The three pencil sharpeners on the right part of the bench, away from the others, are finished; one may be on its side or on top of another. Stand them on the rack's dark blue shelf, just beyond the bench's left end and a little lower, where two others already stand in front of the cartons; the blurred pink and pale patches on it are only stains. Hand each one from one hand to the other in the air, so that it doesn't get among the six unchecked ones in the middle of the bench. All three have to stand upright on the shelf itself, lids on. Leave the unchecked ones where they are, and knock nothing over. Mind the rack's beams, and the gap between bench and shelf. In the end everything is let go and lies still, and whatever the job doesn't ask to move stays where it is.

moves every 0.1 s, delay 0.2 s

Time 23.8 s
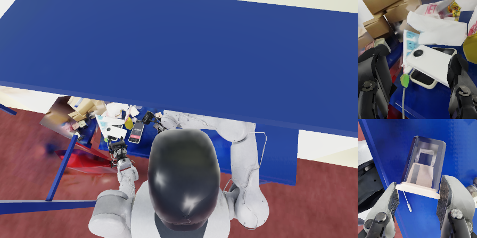C566 R473754351466593512541503591045e553652314 L405769343463504593586538533061e435741210

R500501502 L535486497499513511500
R502502502 L535487497499513511500
R502502502 L535488497499514510500
R502502502 L536489498499514510500
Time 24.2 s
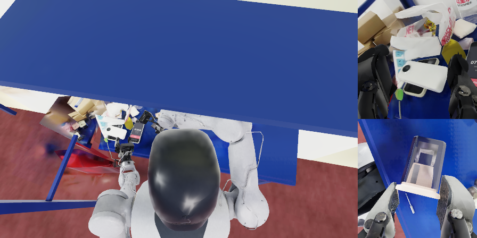C566 R471754351467594513543503590045e551652314 L421763342483501599583554514061e429737205

R503502502 L536489499499514511500
R502501502 L536491501499514511500
L536492501499513510500
L537493503499513510500
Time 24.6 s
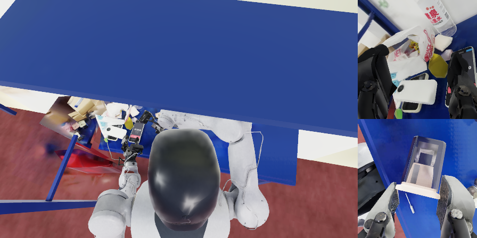C566 R472754351468594513543503590045e551653314 L436759342502502600574567497061e423735204

L537492505499514511500e480500511
L535494506499514510500e480501514
L532495505500512509500
L523496504500508507500
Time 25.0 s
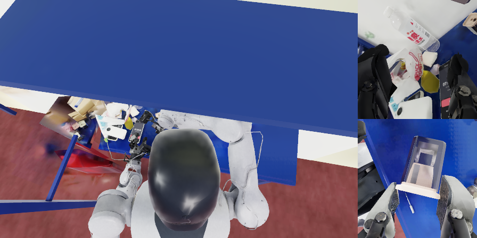C566 R472754352468594513544502590045e551653314 L450757344520506598561577483061e417735208

L519497504500507505500
L517498504500506504500
L514499504500505504500
L512500503500505503500
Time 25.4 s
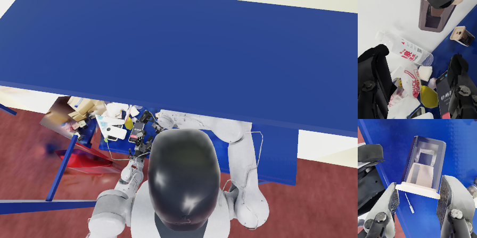C566 R472754352468594513544502590045e551652314 L457756346529508595553581477061e414736211

L510499502500504503500
L508500501500503502500
L507500501500502501500
L507500502500503502500
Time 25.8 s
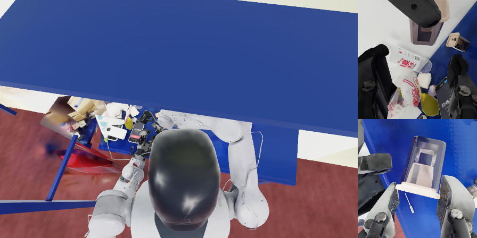C566 R472754352468594513544502590045e551652314 L460755347533509594550583475061e413737214

L507501502500503502500
L506500502500503502500
L505501500
L502500500
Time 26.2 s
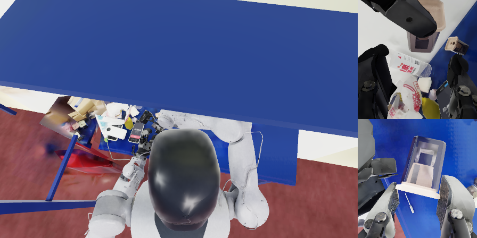C566 R472754352468594513544502590045e551652314 L463756348535510593547584473061e412737215

hold
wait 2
L504500504
L507500508500500499500
L510500513
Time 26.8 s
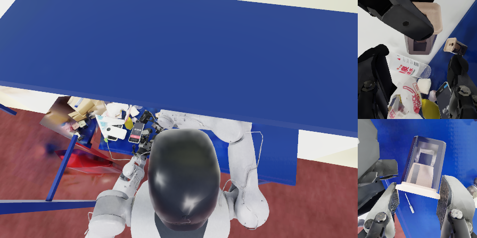C566 R472754352468594513544502590045e551652314 L463756348536510593546584473061e413738217

L512500516
L510499514
L508499510
L504500505500500499494
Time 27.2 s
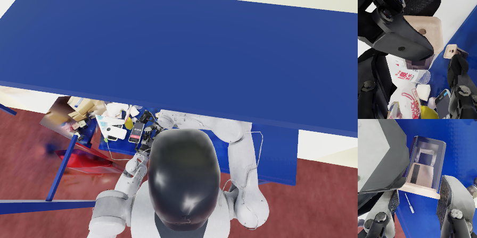C566 R472754352468594513544502590045e551652314 L467755353536510593547584473061e415741221

L502500502500500499494
L501501500500500499488
L500500500500500500488
L500500500500500500488
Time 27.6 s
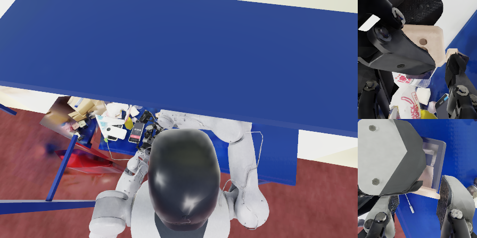C566 R472754352468594513544502590045e551652314 L468755355536510593547584473050e416742222

L500500500500500500488
L500500500500500500488
L500500500500500500488
L500500500500500500494
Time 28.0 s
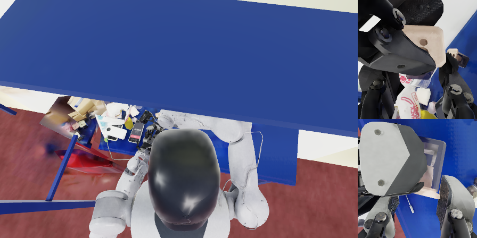C566 R472754352468594513544502590045e551652314 L468755355536510593547584473041e416742222

L500500500500500500494
R500500500500500500514 L500500500500500500494
R500500500500500500510 L500500500500500500504
R500500500500500500506
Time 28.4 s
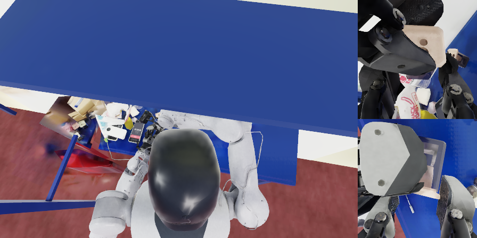C566 R472754352468594513544502590048e551652314 L468755355536510593547584473041e416742222

hold
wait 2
R502495500
R505491500
R512484501
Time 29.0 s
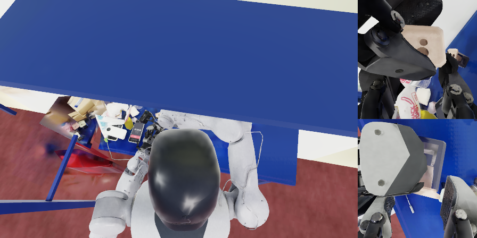C566 R472754352468594513544502590055e552651313 L468755355536510593547584473041e416742222

R517480501500500501500
R525485502501502502510 L495501499
R530494501501504503510 L490501498
R535503501501505502506e538501500 L478501497500499499500
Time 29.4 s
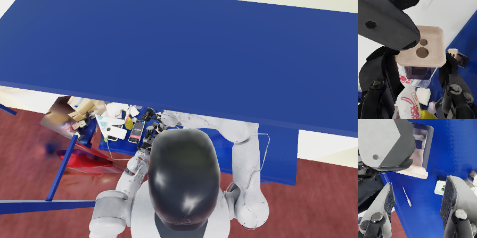C566 R480747353466593515546502589060e560648312 L467755355536510593548584473041e415741222

R536507501501505502500e539506500 L470500496
R534510499500504504500 L465501497500496497500
R535511500500504503500 L463501498500495496500
R537511501500505502500 L463502499500494494500
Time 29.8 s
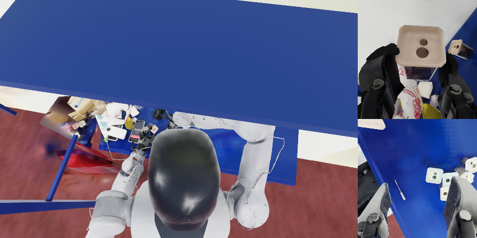C566 R494749354464591519551502586063e574648311 L456755353534508594552582474041e412739219

R536509501500505503500 L462502500500492493500
R536510501501505503500e536510492 L463502501500491491500
R535510501501505503500e536512491 L462502502500490489500e502498494
R534511499500505503500 L462503502499489489500e503499495
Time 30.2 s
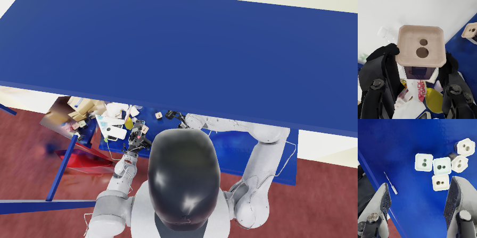C566 R509753356462589523557503582063e586650308 L441755353524504597564574481041e412737215

R535511499500505503500 L463504501499490489500
R536510500500505503500 L463506500500489488500
R536509501500505503500 L463508499500488488500
R535509501501505503500e531514484 L464510498500488488500
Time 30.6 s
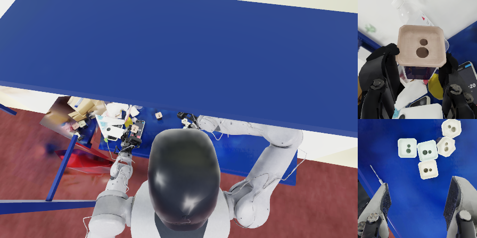C566 R521756357460588526562505578063e597653305 L428757354511502599577563490041e415738214

R535509501501505503500e532516482 L464511497500488488500
R535511499500505503500 L465514495499488487500
R534511499500505503500 L466515494499489487500
R534510500500505503500 L467516494500489488500
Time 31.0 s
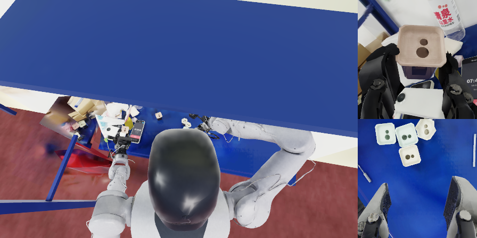C566 R536760358459586531567506574063e609658298 L414761353495501600588548504041e420739213

R535509501501505504500 L467517493500488488500
R536509502501506503500e524518477 L468517493500488488500
R536509502501506503500e522519477 L468517493500489488500
R534510501501505504500 L469517492500489488500
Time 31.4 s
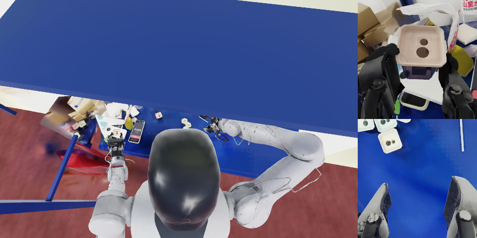C566 R550763359458584535572507569063e617663291 L401768349479504598593531519041e425741213

R535510501501505503500 L470518492500489489500
R536509502501505503500 L470518492500489489500
R535509503501505503500 L469518492500489488500
R536510503501506503500e513519479 L469519493500490489500
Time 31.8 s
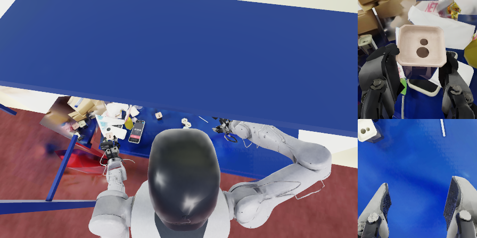C566 R565768360456581540576510564063e625670281 L387777345464510593593512535041e430743215

R535509502501506503500e512520479 L470519494500490489500
R536510501500506503500 L469518497500491490500
R535510501500505503500 L469517500500492492500
R536511501501505503500 L468516505500494494500
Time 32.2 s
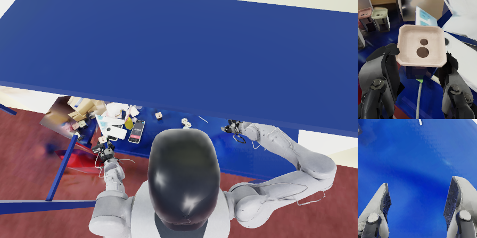C566 R580771362456578544580513558063e629675274 L375784343453516587588498547041e431745220

R536511500501505503500 L468515508500496495500
R536511500501505503500 L468513512500497497500
R536511501501505503500 L469513514
R536512500500505502500e502511495 L470511518
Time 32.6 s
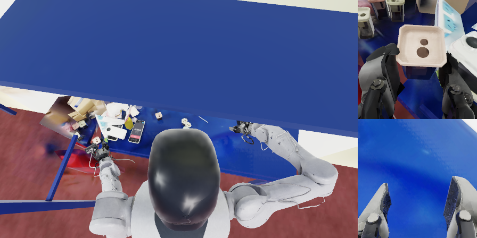C566 R592774364455575548583515554063e631679271 L364791345450519584585493552041e428746227

R536512500500506502500e501511497 L470511519499499500500
R536512500500506503500 L472510522498499499500
R536512500500505503500 L473509524498500498500
R535511501501504502500 L477508525497500498500
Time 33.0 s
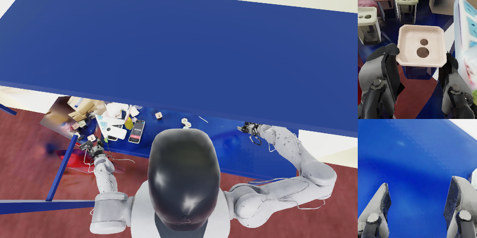C566 R606777365456573553586518547063e631681270 L352796352450521584585493553041e421747239

R531510500500504502500 L481507524496500498500
R522509499499503501500 L488505519497500498500
R517507499500502501500 L490503516
R514505500500502501500e499507502 L492504514498500499500
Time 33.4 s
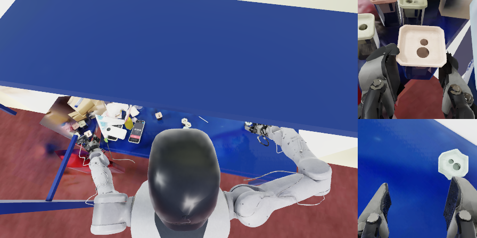C566 R619781366457571556588520542063e630683273 L344799361450526583584493553041e415745250

R514506499500502501500e499507502 L492502513498500499500
R510505499 L493500511498500499500
R509505498500501501500 L495501508
R505502499 L497500506499501500500
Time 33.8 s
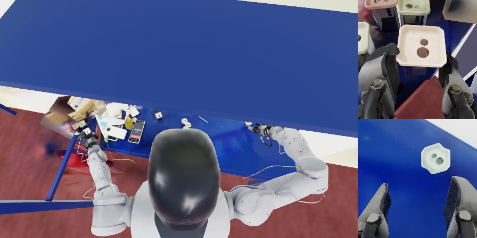C566 R624782366457570557589521540063e629684275 L341801366450530582584493554041e413743257

R505503499 L497500506
R505502500500501501500 L496500506499500499500
R506503500 L496500507
R505503499 L496500506499500500500
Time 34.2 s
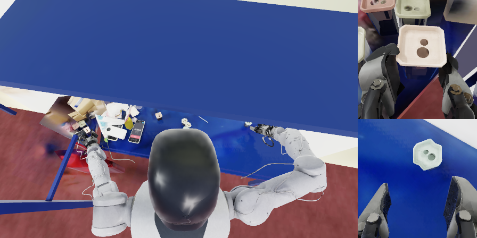C566 R627783366458569558589522539063e629685277 L340802368451532581584492554041e411741261

R502502499 L498499504
L499499502
hold
hold
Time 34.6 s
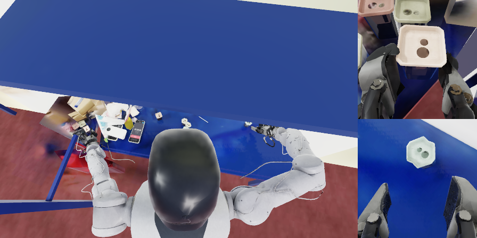C566 R628783366458569558589522539063e629686277 L339802369451532581584493554041e411741263

L499498501
L499498501
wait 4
R498503504 L500502500
R497506508 L500504499
R494512514 L500506499
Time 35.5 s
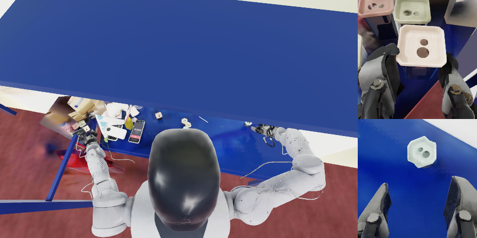C566 R628784367457569558589522539063e628686279 L339802369451532581584493554041e411740263

R492518518499498500500 L499506500
R489521518 L500503500
R490523516
R493517509
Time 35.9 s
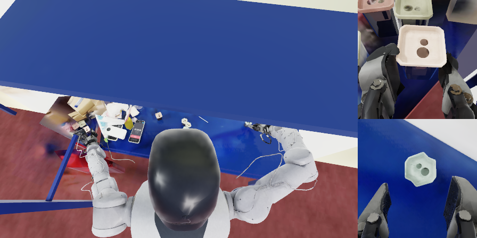C566 R624789374456569558589523540063e623690287 L339804369451532581584493554041e410740265

R495512505 L500503498
R499505502500500499494 L500503498500500500515
R500502501500500499494 L500502499501500500515
R501500500500500500488 L500500500501500500510
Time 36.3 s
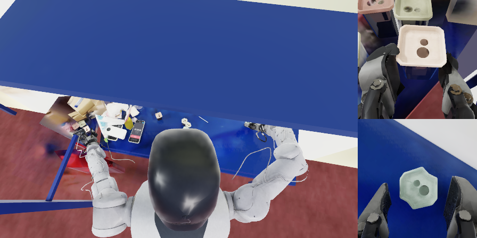C566 R621794377456569557589523541060e619695292 L339804369451532581584493554049e410740265

R502500500500500500488
R501501500500500500488
R500500500500500500488
R500500500500500500488e503501496
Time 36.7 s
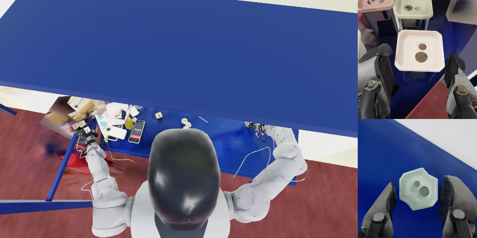C566 R622794377456569557589523541047e619695292 L339804369451531581584493553055e410740265

R500500500500500500488
R502500499500501500494
R502501499500500499494
R500494499500500499494 L502496497
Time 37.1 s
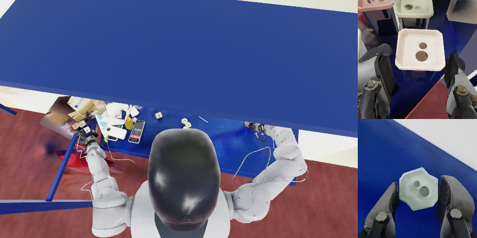C566 R622794377456569557589523540044e620695291 L339804369451531581584493554055e410740264

R499489497500500500504 L504493494501500501500
R493478495500498501500 L509490484503500502500
R490472492500497500500 L513487477505500503500
R484467493501496500500 L517488472505500503500
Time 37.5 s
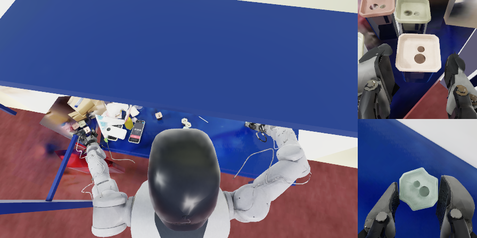C566 R620789375456570556588522542044e623690287 L341799366451527583585493553055e413743257

R479467493502495501500 L519489471505500503500
R475468494502494501500 L523491472504500502500
R474471494501494501500 L526493474502499502500
R470474495501493501500e508500477 L530494479
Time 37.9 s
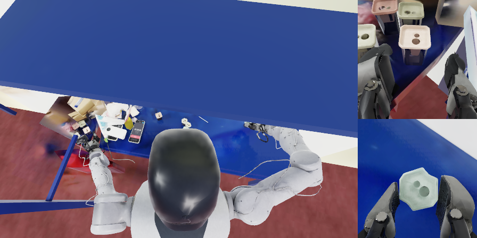C566 R612778370452570552585523548044e628684278 L350794356450519584585493552055e420746243

R468478496501493501500e507503480 L532494482501500500500
R466482497502494501500 L534494485500501500500
R465487496501494500500 L535495486499502500500
R464489498501493500500 L536493489499504500507
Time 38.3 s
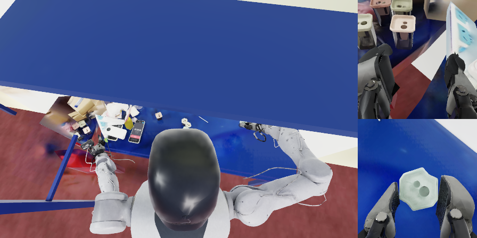C566 R600772367446570547580523556044e631683272 L363791350450518585585493552055e427747231

R463491499501493500500 L535493489499506501507
R463494499501493500500 L535491491499508501500
R462494499501493500500 L536492492498510501500
R463494500501494500500 L536490495498512501500
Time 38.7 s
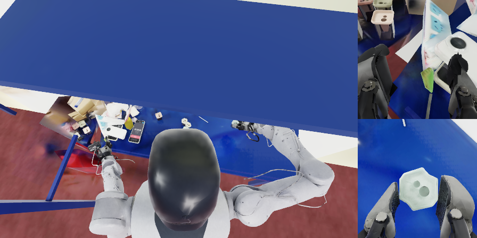C566 R585769365442569542574524563044e630683273 L377787347458518589590495544061e430746222

R462495499501493500500 L535490496498514501500
R462496499501493500500 L535488496498515502500
R462496498501493500500e496503510 L535489496498515502500
R462496498501494500500e496504510 L535489497498515502500
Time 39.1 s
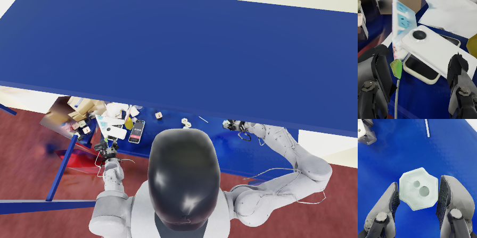C566 R572768365439569538569524568044e629682277 L390783346474519595596497527061e429743216

R462497498500494500500 L535489497498515502500
R462497497500493500500 L535488496498516502500
R462496498501493500500 L535488496498516502500
R462496498501493500500 L534489497498515502500
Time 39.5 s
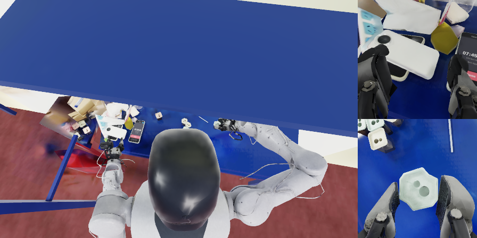C566 R557768363436569533563524574044e626682282 L404778346495521598600499505061e424739211

R462496498501493500500 L535489497498515502500
R462496499501494500500e491505516 L536489497498515502500
R462496498500494500500e490507516 L536490498498515502500
R461496497500493500500 L536491499498516501500
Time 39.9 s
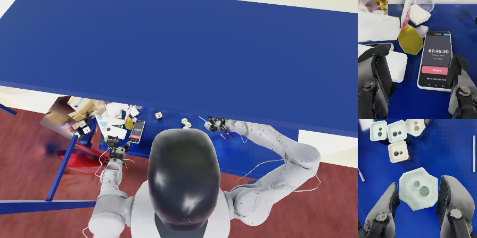C566 R542767362433569527557524579044e622681289 L418773345516524596599502483061e418737209

R462496498501493500500 L536491500498516501500
R462496498501493500500 L536491502498516502500
R462496498500494500500 L537492502498516502500
R462496499501494500500 L536493503499515502500
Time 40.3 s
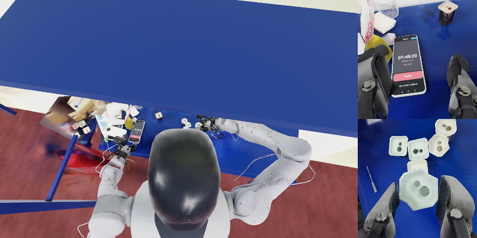C566 R527766360431569521549524584044e617683297 L433770345537528589592503461061e412735212

R463496499501494500500e484508517 L536494504499515502500
R463496499501494501500e483510516 L537495505499516502500
R462496499501494501500 L536497506499516502500
R462497498500493500500 L535498506498515502500
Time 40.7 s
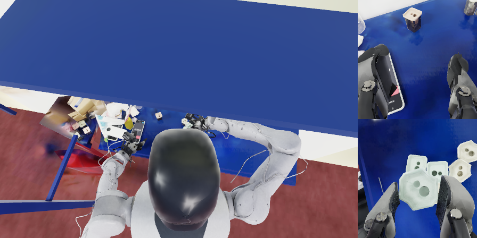C566 R511765358429569514541524588044e608684305 L450767347557531576579505439061e407737221

R462496498500493500500 L533499506498514502500
R462495499501494501500 L524498505500510501500
R463496498501494501500e478511513 L516499504500506500500
R463496498501494500500e477512513 L508501502499503500500
